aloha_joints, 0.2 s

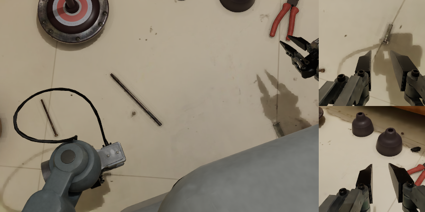R joints -52 8 -57 107 58 34 25, 311 -343 192, 79 21 -57, 26 -97 0, 24. L joints 78 -51 4 -112 57 42 71, 190 202 81, 2 2 -100, -100 -3 -2, 25. Camera 108 58 1191, 16 -6 -99, -35 -94 0
[1.366, -0.883, 0.071, -1.951, 0.999, 0.741, 1.235, 0.25, -0.905, 0.138, -0.994, 1.866, 1.021, 0.588, 0.440, 0.23]

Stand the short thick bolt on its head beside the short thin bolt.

[1.327, -0.996, 0.175, -1.899, 1.289, 0.741, 1.386, 0.24, -0.905, 0.136, -0.993, 1.867, 1.024, 0.588, 0.436, 0.24]
